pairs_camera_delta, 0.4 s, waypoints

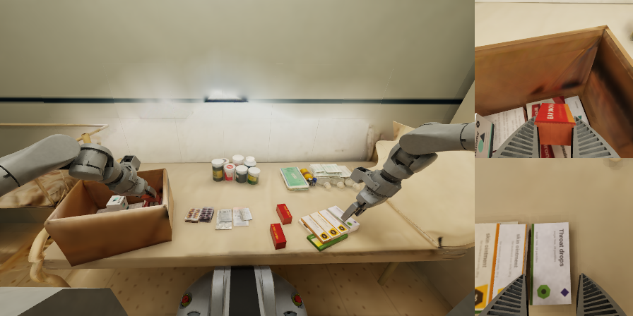R 477 241 728, -10 75 65, 93 -16 33, 66. L -385 162 748, -2 46 89, 100 -2 3, 44. Base. Camera 604, 0 -89 -45

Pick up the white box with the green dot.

R: position x=+0 y=+15 z=+12 rotation rx=+0.1 ry=+0.0 rz=+0.0 grip=+3 | L: position x=+0 y=+0 z=+0 rotation rx=+0.0 ry=+0.0 rz=-0.1 grip=+19 | base forward=+0 left=+0 turn_left=+0.0
